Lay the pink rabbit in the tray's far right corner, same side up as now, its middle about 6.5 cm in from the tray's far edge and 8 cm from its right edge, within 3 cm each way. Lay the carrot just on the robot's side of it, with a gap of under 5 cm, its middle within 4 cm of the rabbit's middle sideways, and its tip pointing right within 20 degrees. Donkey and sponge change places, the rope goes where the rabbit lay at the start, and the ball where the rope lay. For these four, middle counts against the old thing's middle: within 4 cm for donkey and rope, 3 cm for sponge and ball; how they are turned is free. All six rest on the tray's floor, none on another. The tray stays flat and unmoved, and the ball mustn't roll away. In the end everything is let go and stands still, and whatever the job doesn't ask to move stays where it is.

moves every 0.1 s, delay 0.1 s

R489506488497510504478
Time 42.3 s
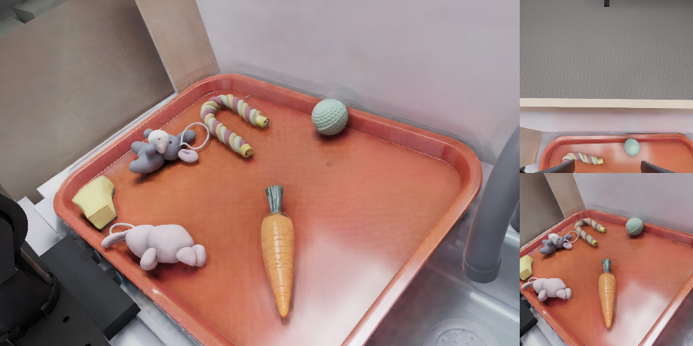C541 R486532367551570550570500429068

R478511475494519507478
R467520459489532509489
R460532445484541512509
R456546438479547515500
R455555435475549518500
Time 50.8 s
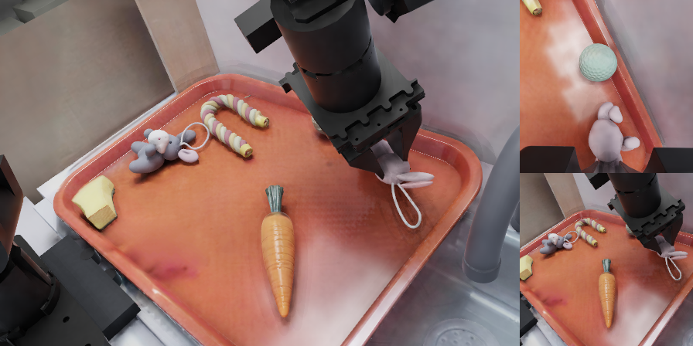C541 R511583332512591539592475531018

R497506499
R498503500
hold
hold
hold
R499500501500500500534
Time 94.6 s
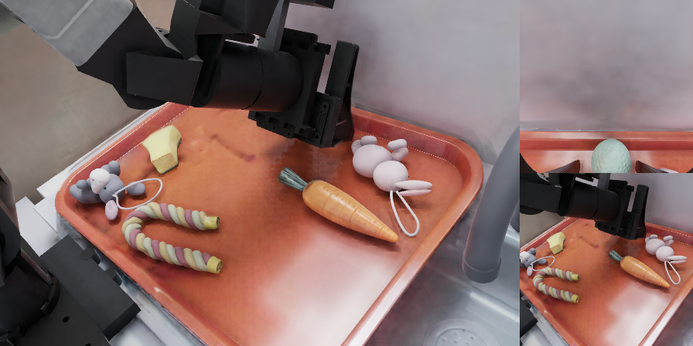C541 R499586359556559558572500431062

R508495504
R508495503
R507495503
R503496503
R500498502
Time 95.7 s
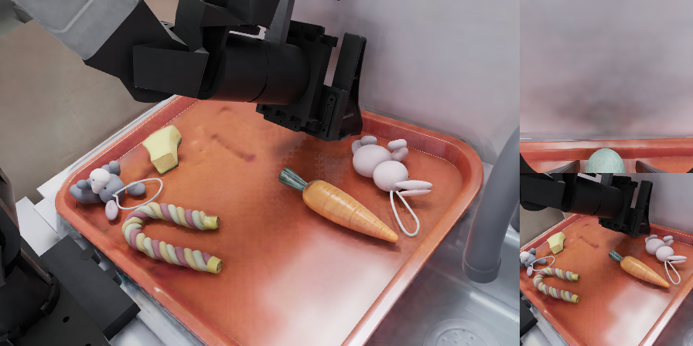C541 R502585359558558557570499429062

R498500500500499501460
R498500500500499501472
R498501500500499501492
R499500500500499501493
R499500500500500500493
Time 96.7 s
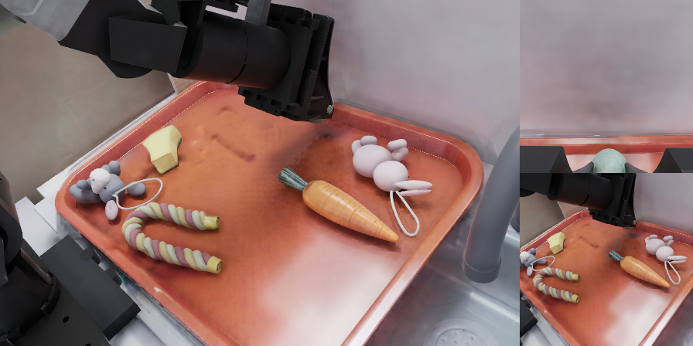C541 R490575366559558556569499427027

R440511489493536504490
R459520489494537502490
R474518494498535498490
R490518499502527495490
R499516505506520494490
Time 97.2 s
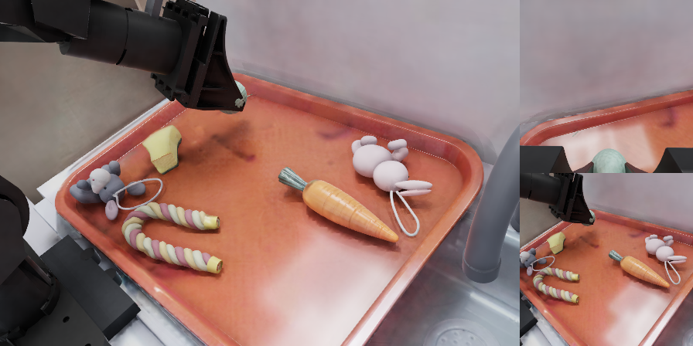C541 R471580370569562537549496413027

R505512504506513495490
R506508503505508495490
R505504501504505496490
R504503500503503497490
R503502499503503497490
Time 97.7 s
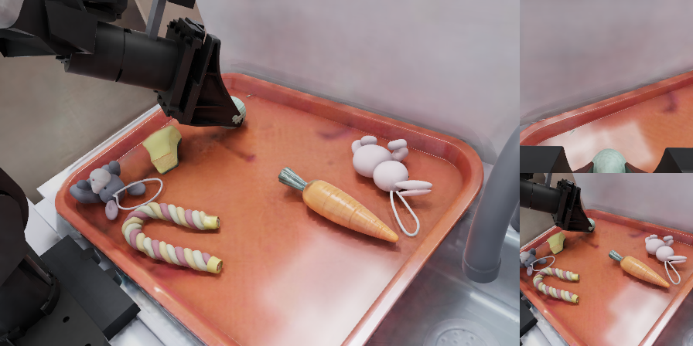C541 R472584371574560531541496409027

R502503498502502498490
R502503497502502498490
R502504496
R501503497
R501501499
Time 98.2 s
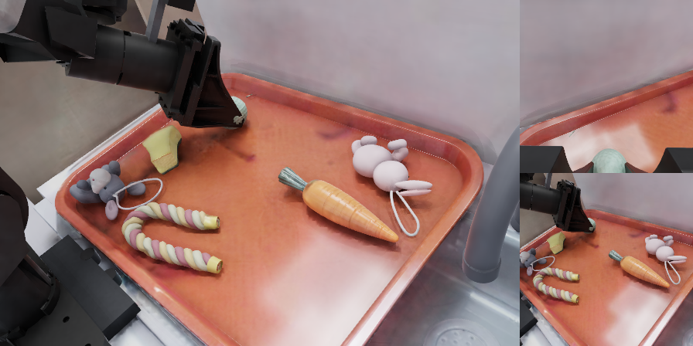C541 R472585370575559531540497408027

hold
hold
hold
R499501499
R499501499
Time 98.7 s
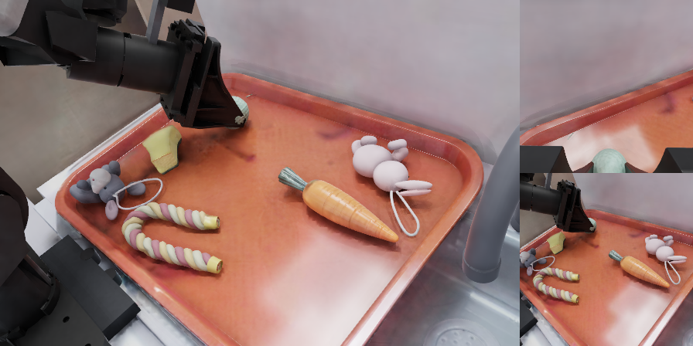C541 R473584370576558531539498408027

hold
R499501499499500500536
R499501499499500500536
R500501499499500500527
R500501499499500500505
hold
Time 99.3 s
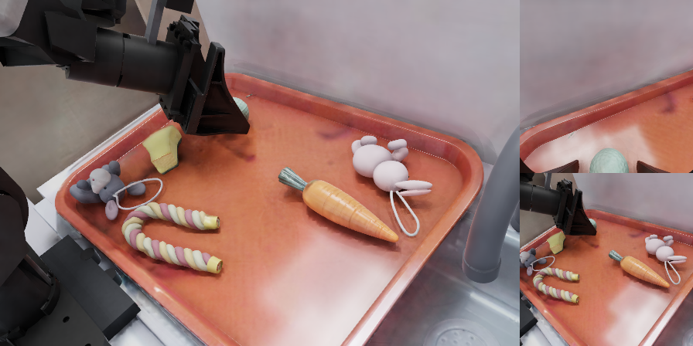C541 R472584370576558531540498408062

hold
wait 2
R502485503501500500500
R503470507502500499500
R500451499501496501500
R498434492500492502500
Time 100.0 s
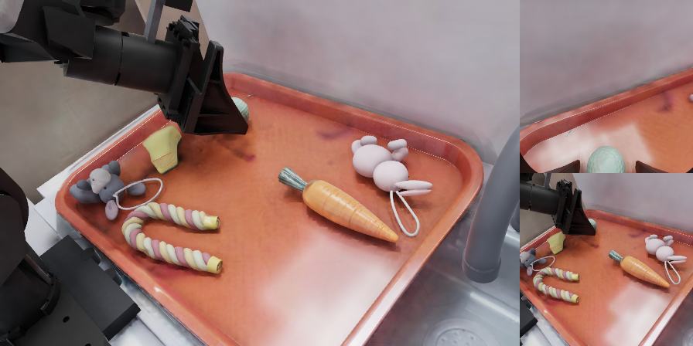C541 R472577371576557532540499408062

R491439474497487504500
R485455457492483505500
R480473452489479507500
R479479457489477508500
R484480472493486505500
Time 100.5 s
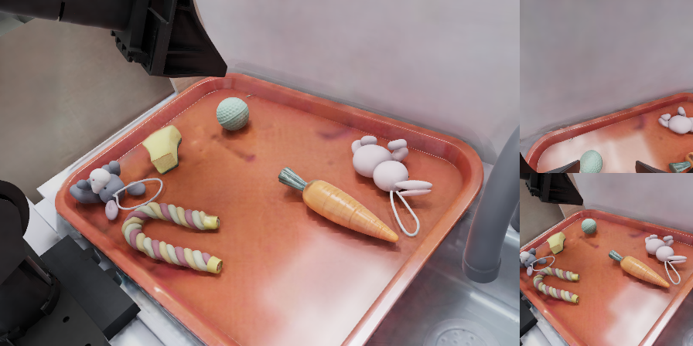C541 R472558358571557541550500413062

R490476485498496501500
R492482495
R495487497
R498490497
R499489498
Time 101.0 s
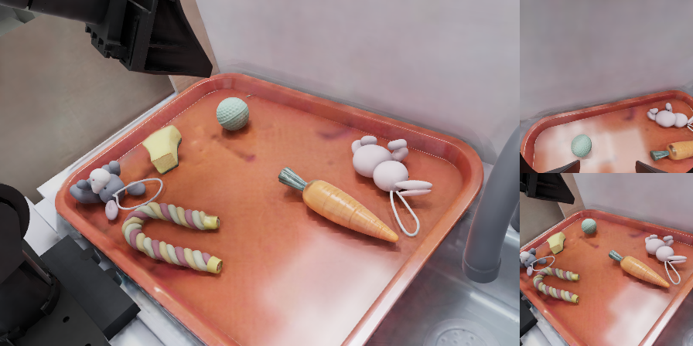C541 R470555355569560541553498415062

R499488499
R500487500503500499500
R500488500503500499500
R500492501
R499498500
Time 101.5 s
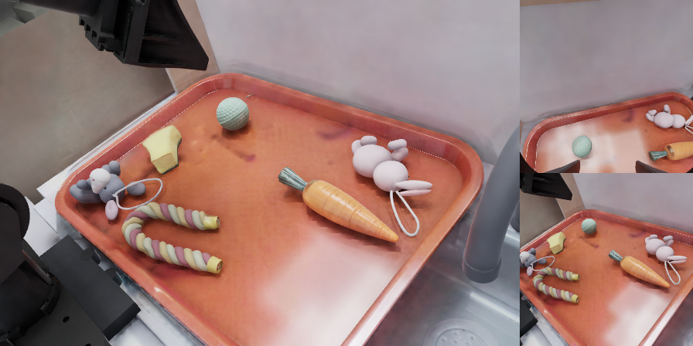C541 R470552355570558543553499415062

hold
hold
hold
hold
hold
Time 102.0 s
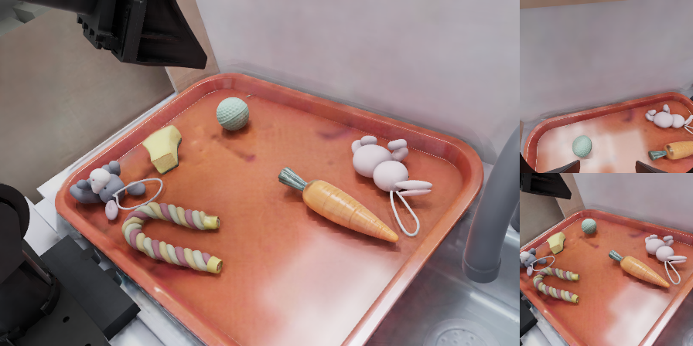C541 R470552354569558542553499415062

hold
hold
hold
hold
hold
